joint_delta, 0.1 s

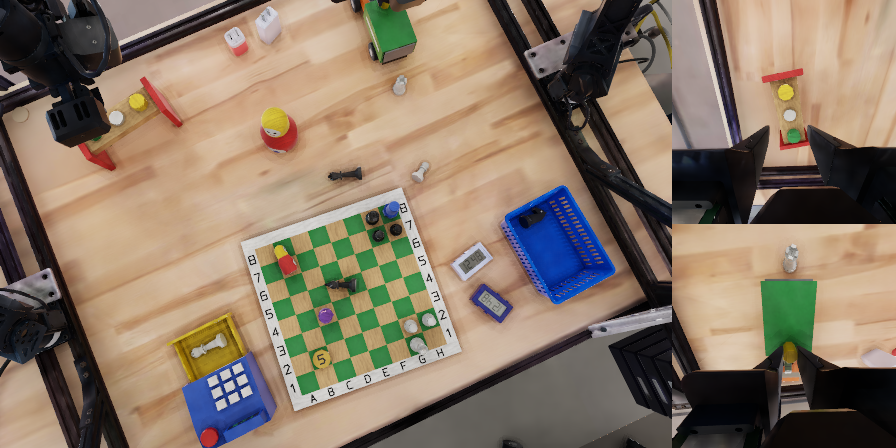R joints -46 107 81 -68 -2 -130, 234 -229 92, -5 0 -100, 11 99 -1, 14. L joints 45 107 93 -77 -1 46, 246 218 139, -1 1 -100, -100 2 1, 43. Camera -115 16 704, 10 -5 -99, -42 -91 0

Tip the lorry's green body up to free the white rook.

R482528528478475479486 L500500500500500500501
